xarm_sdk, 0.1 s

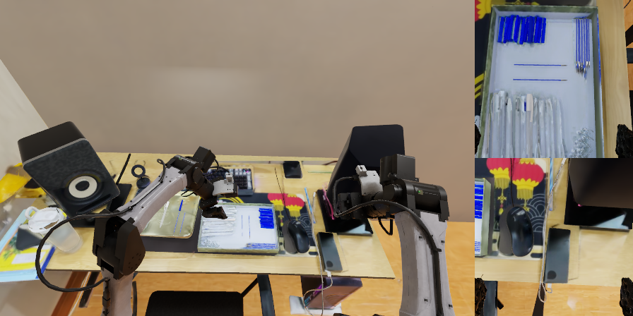R 279 -353 316, 47 0 -88, 2 -100 1, 94. L 363 30 189, -1 -58 -82, -100 0 1, 94. Camera -92 1 886, 70 -2 -71, 1 -100 3
right.set_servo_cartesian([279.1, -352.7, 316.1, 179.1, -27.9, 1.8])
right.set_gripper_position(847)
left.set_servo_cartesian([363.1, 29.7, 189.4, 179.3, -35.1, -89.8])
left.set_gripper_position(846)

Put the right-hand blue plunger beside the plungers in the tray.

finish()
